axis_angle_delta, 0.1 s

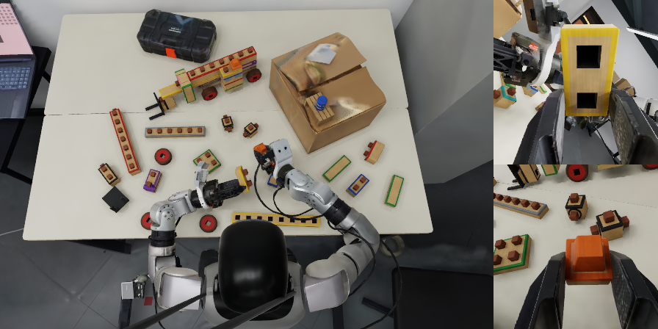R 373 -36 93, 73 55 -40, 50 -84 -22, 31. L 249 20 170, 20 -95 26, -63 8 77, 31. Camera 14 3 1034, 32 0 -95, -2 -100 -1

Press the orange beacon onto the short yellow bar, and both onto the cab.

right position: -1.9 -0.8 3.2; rotation: 0.98 0.08 0.18 11.6; gripper: 0.0
left position: -0.3 -0.1 -1.5; rotation: -0.21 0.96 0.15 6.7; gripper: 0.0
